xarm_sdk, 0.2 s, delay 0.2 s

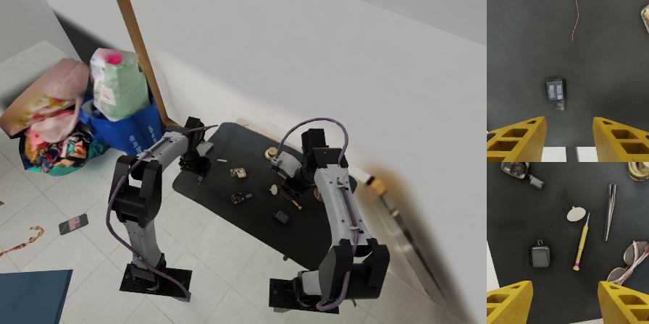R 293 -167 187, 21 19 -96, 84 -54 8, 50. L 371 152 68, 7 -13 -99, -30 -95 10, 36. Camera -100 -32 930, 53 3 -85, 9 -100 2
right.set_servo_cartesian([293.0, -167.2, 186.6, 175.5, -16.0, 58.4])
right.set_gripper_position(455)
left.set_servo_cartesian([371.3, 152.2, 68.2, 174.1, -6.3, -16.8])
left.set_gripper_position(321)

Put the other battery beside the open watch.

right.set_servo_cartesian([288.8, -208.7, 248.2, 174.2, -21.8, 37.0])
right.set_gripper_position(542)
left.set_servo_cartesian([383.8, 160.0, 39.6, 179.8, 0.2, -13.3])
left.set_gripper_position(319)
